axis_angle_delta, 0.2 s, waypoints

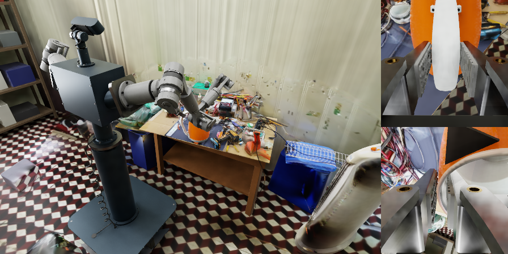R 581 -186 209, 19 48 -85, -91 -23 -34, 8. L 450 -122 212, 59 -49 -64, -64 -77 0, 27. Camera -555 -860 910, 70 47 -54, 56 -83 0

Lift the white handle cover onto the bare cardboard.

right position: 0.1 -0.2 0.0; rotation: -0.43 -0.49 0.76 0.3; gripper: 0.0
left position: -1.5 1.2 0.8; rotation: -0.60 0.18 -0.78 0.4; gripper: 2.0
